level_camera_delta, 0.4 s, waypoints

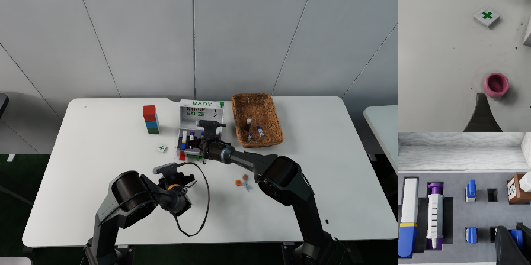R 52 872 521, 6 81 58, 100 0 -10, 10. L -106 910 388, -23 67 70, 95 0 31, 45. Camera 963, 1 84 55, 100 -1 0

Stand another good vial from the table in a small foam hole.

R500519502499498500490 L500500500500500500501
